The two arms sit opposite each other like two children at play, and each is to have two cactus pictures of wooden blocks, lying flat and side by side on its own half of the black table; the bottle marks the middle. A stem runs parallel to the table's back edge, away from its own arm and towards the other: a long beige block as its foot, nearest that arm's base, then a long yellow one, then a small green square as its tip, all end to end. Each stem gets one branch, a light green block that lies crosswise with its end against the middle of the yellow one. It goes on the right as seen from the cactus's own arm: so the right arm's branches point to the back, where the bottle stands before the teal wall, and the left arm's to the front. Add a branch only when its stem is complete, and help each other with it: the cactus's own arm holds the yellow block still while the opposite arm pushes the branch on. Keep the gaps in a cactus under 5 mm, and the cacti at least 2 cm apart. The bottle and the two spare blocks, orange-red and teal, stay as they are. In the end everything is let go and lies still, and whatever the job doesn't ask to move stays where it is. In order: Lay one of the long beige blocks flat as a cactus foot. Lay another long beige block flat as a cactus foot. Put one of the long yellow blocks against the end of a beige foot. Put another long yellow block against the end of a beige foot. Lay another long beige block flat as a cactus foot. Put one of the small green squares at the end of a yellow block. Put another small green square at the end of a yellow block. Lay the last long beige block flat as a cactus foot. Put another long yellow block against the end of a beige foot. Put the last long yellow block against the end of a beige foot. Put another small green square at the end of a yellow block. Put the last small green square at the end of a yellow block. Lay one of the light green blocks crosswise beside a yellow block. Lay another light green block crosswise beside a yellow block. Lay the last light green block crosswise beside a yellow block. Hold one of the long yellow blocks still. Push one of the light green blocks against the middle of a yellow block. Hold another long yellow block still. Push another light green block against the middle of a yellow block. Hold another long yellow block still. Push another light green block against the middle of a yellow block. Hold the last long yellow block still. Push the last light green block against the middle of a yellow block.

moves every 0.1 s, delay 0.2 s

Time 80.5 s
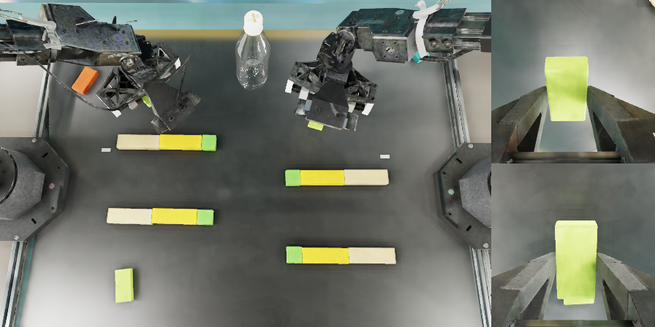C574 R535662318495598480405501531027 L450661331486598515425499434027

R499497460500493501490 L512497471500517499490
R500497465500494501490 L509498474500515499490
R500498463500494501490 L511498473501515499490
R500498461500494501490 L511498472501516499490
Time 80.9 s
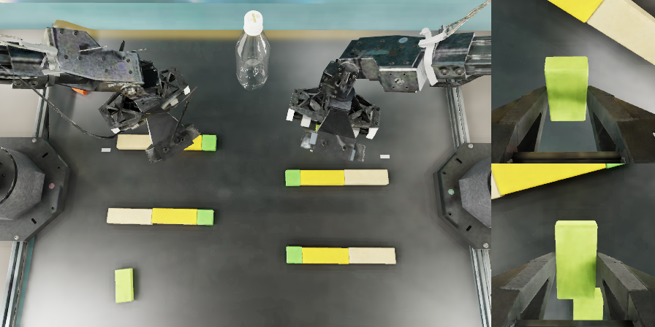C574 R535662305496598480403501523027 L454661320489598517414499450027

R500498465500494501490 L510498474500515499490
R500498463500493501490 L510498473500516499490
R501498460500494501490 L511499471500517499490
R500498464500494501490 L510499473500515500490
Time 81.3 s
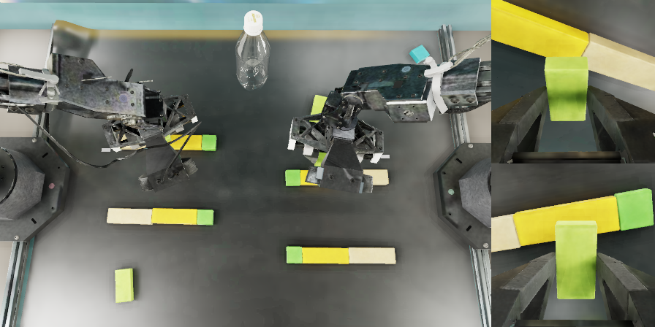C574 R536661294497598480401501517027 L458661311493598519406500465027

R500500463500494501490 L510501472500515500490
R501502462500494500490 L512502473500516499490
R501502464500494500490 L512503475500515499490
R501504468500494501490 L512506478500514499490
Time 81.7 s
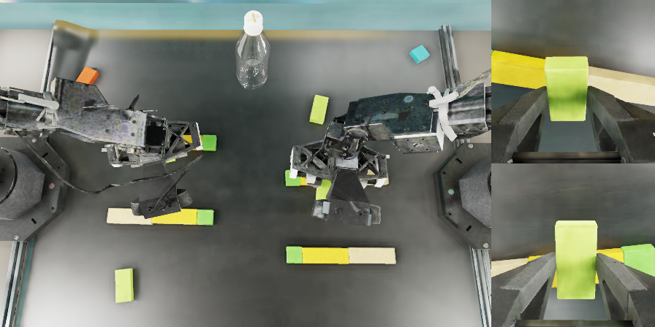C574 R536662282499598480401501510027 L461661301496598520401500484027

R501507474500495501490 L511508482500513500490
R501508477500496500490 L510509484500512500490
R501507482500497500490 L508506489500508499490
R501510489 L505507495500504499490
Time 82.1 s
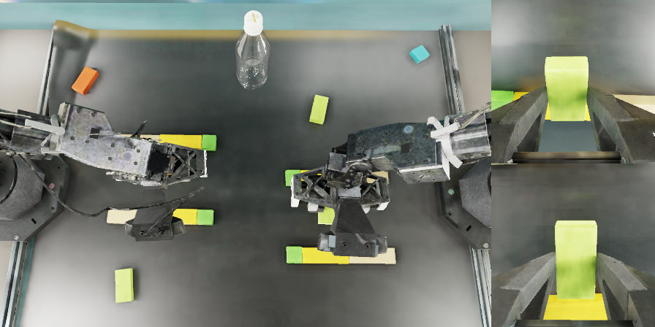C574 R536663273499598480400499504027 L464664294499598520400499499027

R501513494 L503509499
R502514497 L502510500
R502513497 L501510501
R502511497 L499509501
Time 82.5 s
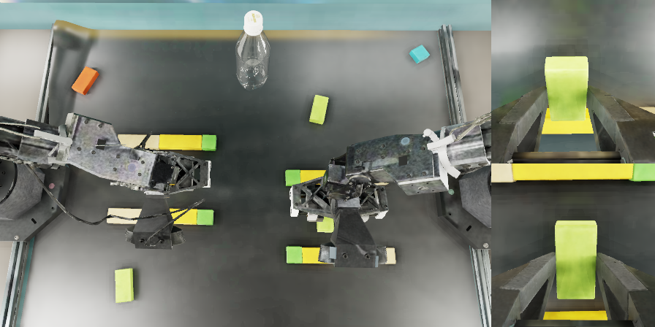C574 R536666271498598480400499503027 L466666292501598520400501503027

R502511497 L498509501
R502511497 L498509501
R502510497 L498508501
R502508497 L498505501
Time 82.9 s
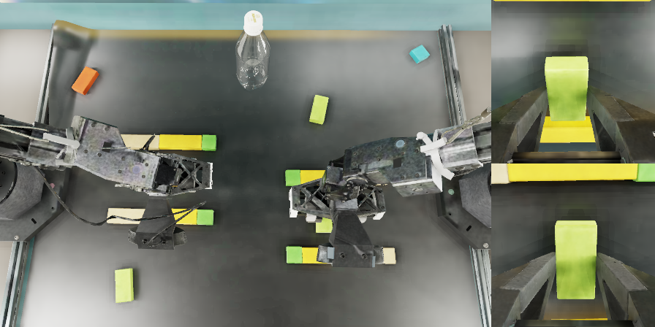C574 R536669271498598480400499503027 L466669292501598520400501503027

R502505496 L498504501
R502504497 L498503501
R502504496 L498502501
R502504496 L498502501
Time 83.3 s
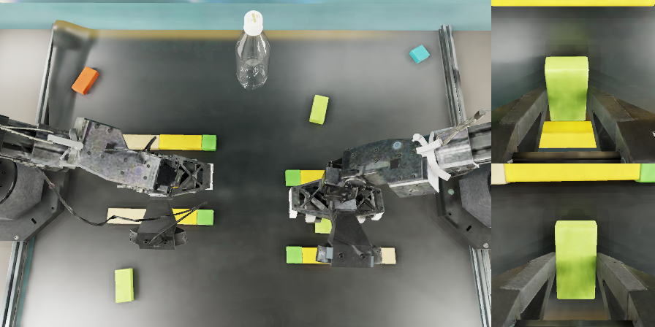C574 R536669271499598480400499503027 L466670292501598520400501503027

R502503497 L498502501
R501501498 L498502501
hold
hold
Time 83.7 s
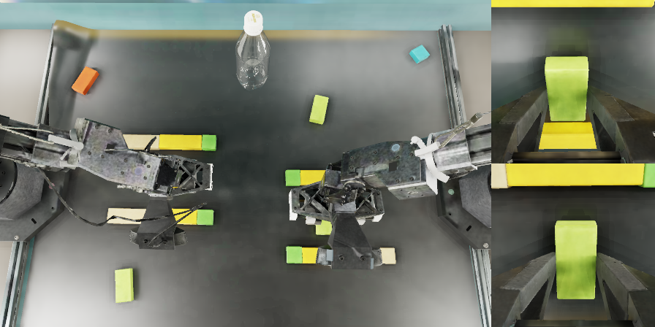C574 R536670270499598480400500503027 L466670292501598520400500503027

hold
hold
R500500500500500500517 L499500500500500500517
R500499500500500500517 L500498500500500500517
R500492500500500500511 L501491500500500500513
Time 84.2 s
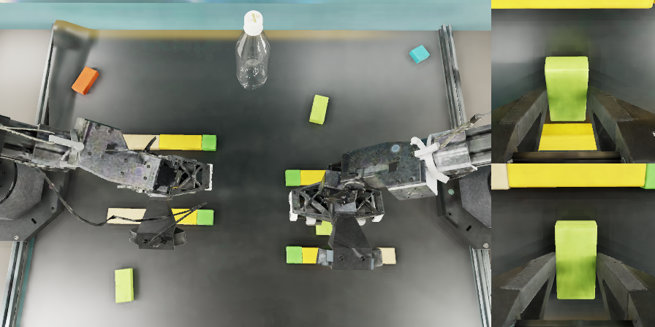C574 R536670270499598480400500502031 L465670292501598520400500503031

R500484500 L500484500
R499480511501501500500 L498478490498500499500
R496477521503503502500 L497474481497499498500
R494480534504505502500 L493479469496498498500
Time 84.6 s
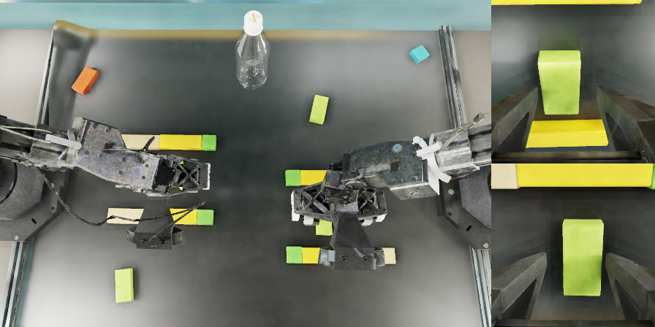C574 R538668271502598481400502501042 L463667291499598520400498502043

R493484543504507502500 L490485462495498498500
R494487547505506503500 L486490459495498499500
R494489547505506503500 L484493459496498499500
R494491546505505503500 L483495459496498499500
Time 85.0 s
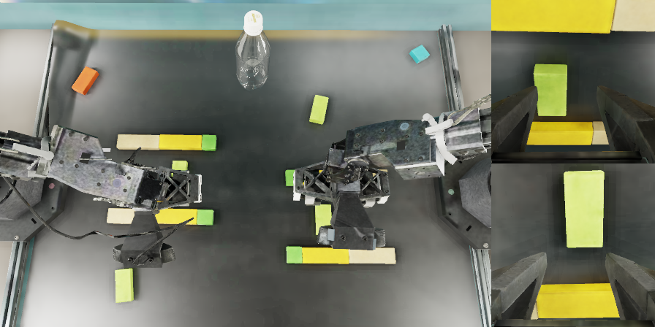C574 R538665282502599484400503507042 L460663281500599515400500499043

R495492547505505502500 L483497459496499499500
R496493548505505501500 L483497460495499500500
R497495548505506501500 L483497460495498499500
R497497547505506500500 L483497460495498499500
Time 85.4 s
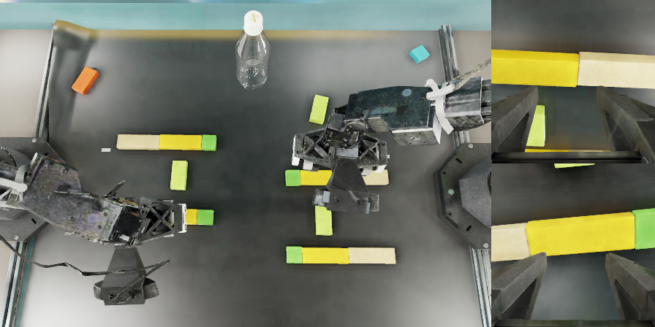C574 R538663297500599490401501512042 L455662267499599511400500496043

R497498548505505501500 L483499459495498499500
R497499545504505500500 L485500462495498499500
R498499540504504500500 L486500466496499499500
R498498534503504501500 L489500472497499499500
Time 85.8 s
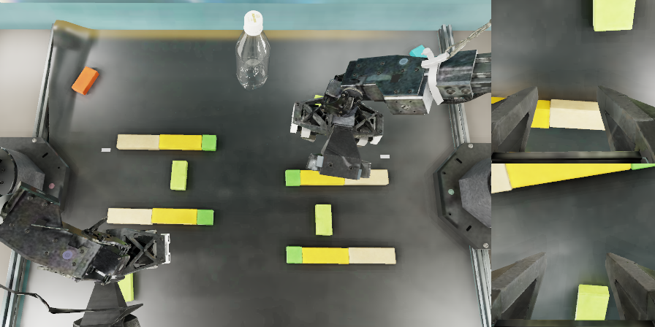C574 R538664311500600494402501518042 L449662254500600506400500492043

R498498522503502501500 L494500483
R497498520503502501500 L495502487
R497500518502502501500 L495504487498499500500
R496500519502503501500 L494505486
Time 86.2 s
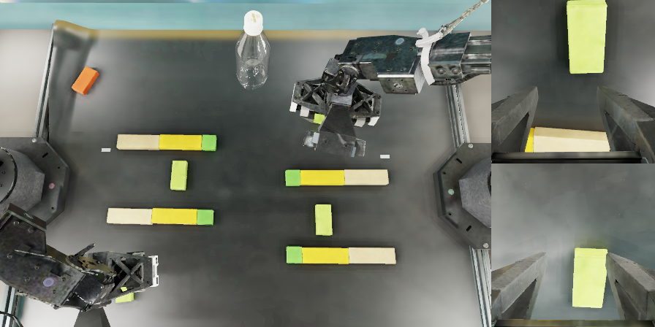C574 R538665319501600497402502520042 L446663247501600503400501491043

R497499518503503501500 L495504487498500500500
R497499517503502501500 L495503489
R497498515502502501500 L495504490498499501500
R498498516502503501500 L496504490
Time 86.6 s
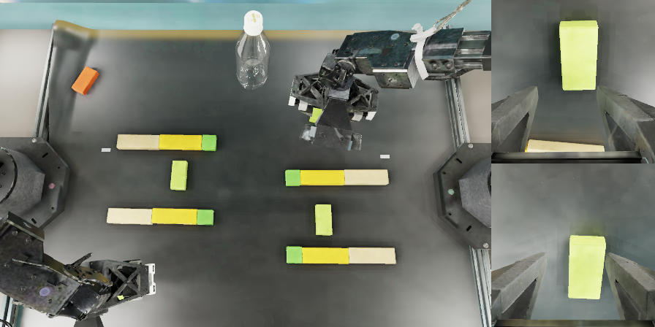C574 R538666322501600498402502521042 L445664243501600501401501490043

R498499516502503501500 L496504490
R497498514502502501500 L497502492
R497497510 L498501494
R497496508 L499500496
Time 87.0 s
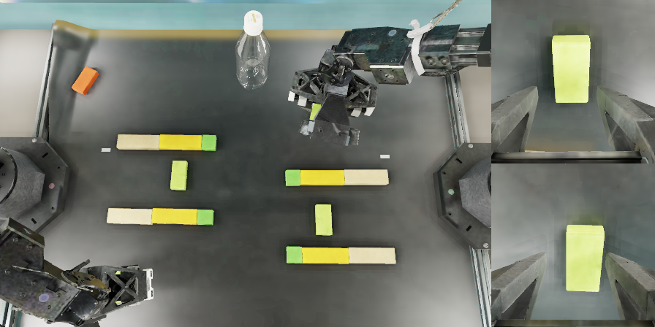C574 R538667325502600499403502523042 L443665241500600500401500489043

R497495508 L500499497
R498496507 L500500497
R498496507 L500499497
R498496505 L500499497
R499497503 L501499498
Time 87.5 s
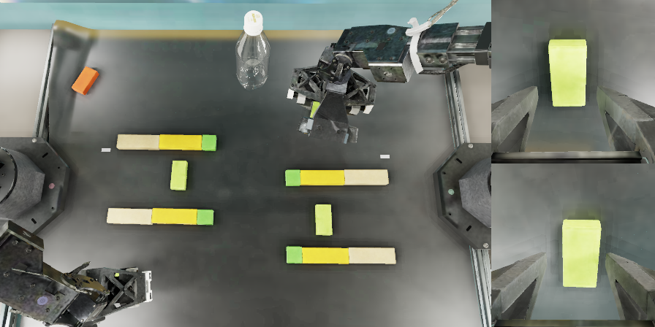C574 R538666327501600500403501523042 L443665240500600500401500489043

R499498502
R499498502
hold
hold
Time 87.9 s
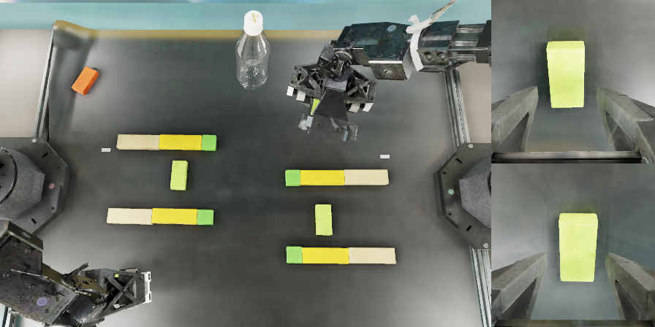C574 R537666327501600500403501524042 L443665240500600500401500489043

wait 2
R500504500 L501504500
R500507500 L500508500
R501510500 L501510500
R502512499 L499510501
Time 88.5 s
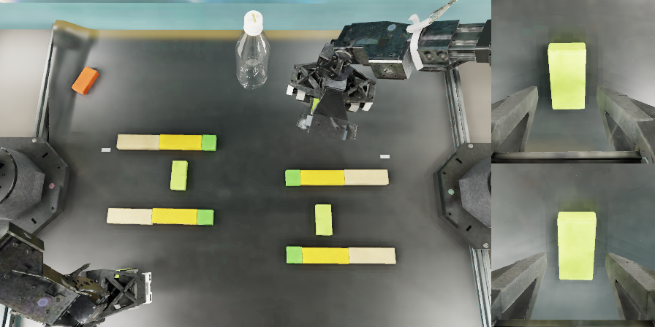C574 R537666328500600501403500524042 L443667239500600500401500489043

R503512499 L498510502
R504513498500501499500 L497511502
R505513498 L496510503
R505510497 L496507503
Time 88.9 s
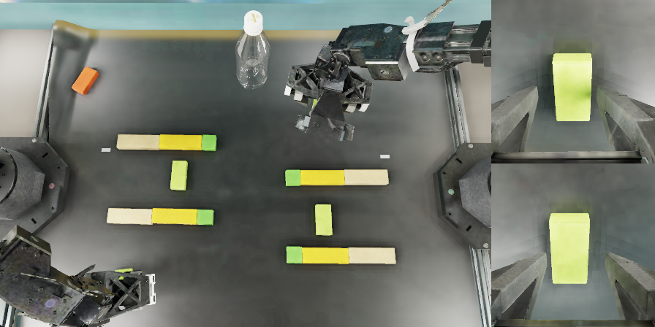C574 R536669328499600502403498525042 L444669239501600499401501489043

R505508497 L496504503
R504506497 L496503503
R504506497 L496502503
R505506497 L496502503
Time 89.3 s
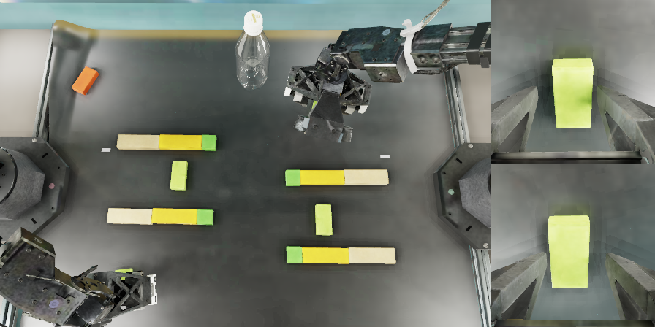C574 R536669328499600502403498525042 L444670239501600499401501490043

R504505497 L496502503
R504504497 L497502502
R503503498 L498501502
R502502499
hold
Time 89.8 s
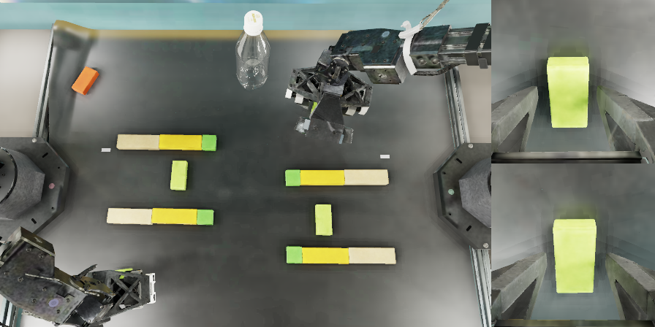C574 R537671328500600501403500525042 L443671240500600500401500489043

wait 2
R500500500500500500492 L501500500500500499492
R500500500500500500492 L501500500500500499492
R500500500500500500484 L501500500499500500484
R500500500500500500484 L500500500500500500484
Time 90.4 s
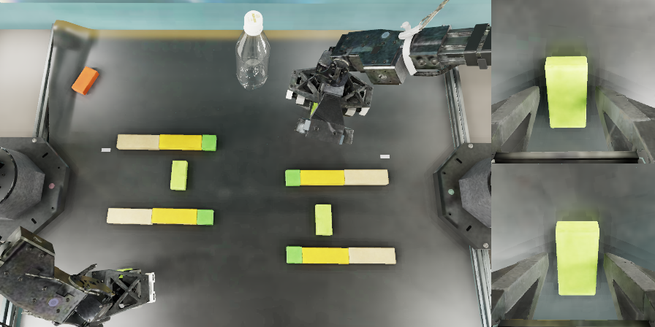C574 R537671328500600501403500525033 L443671239500600500401500489034

R499499500500500500484 L501499500500500500484
R499499500500500500484 L501499501500500500484
R499500500500500500492 L500500501500500500492
R499500500500500500492 L501499500500500500492
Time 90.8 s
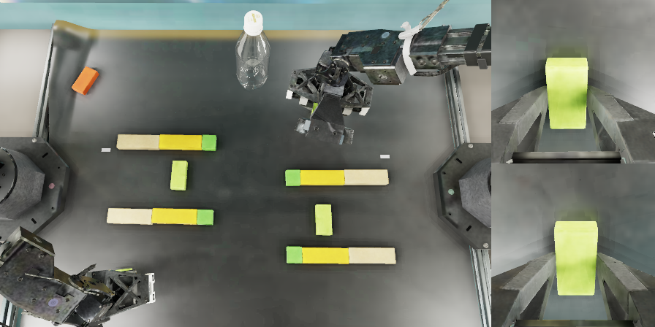C574 R537671328500600501403500525027 L443671239500600500401500489027

R500490500500500500492 L500490500500500500492
R499479500 L500480500
R498475492500496501490 L511474505499502499490
R495473485501493503490 L523474510499504498490
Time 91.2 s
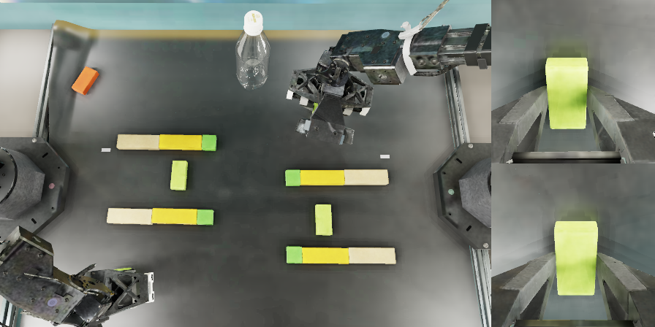C574 R539670327502600500403502525027 L442669240499600501401499489027

R494480475501490503490 L532482518499505498490
R496488467500489502490 L538490521499504498490
R498493464500489501490 L540494523499504499490
R498495473500491501490 L531497517
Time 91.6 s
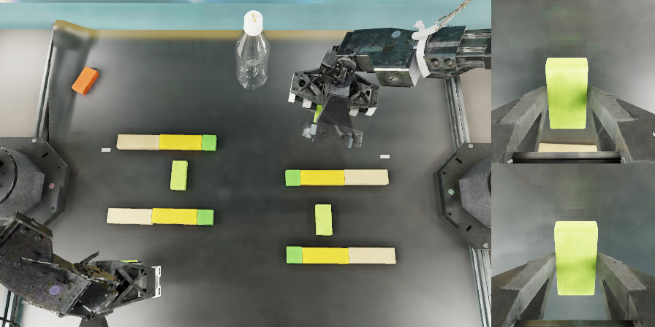C574 R538664321501600501401501517027 L450663245500600500400500496027

R499499476500492501490 L527502515500503499490
R499501479500492501490 L524505512500504499490
R498501480501492501490 L523506512499504499490
R499501482501493501490 L522505511
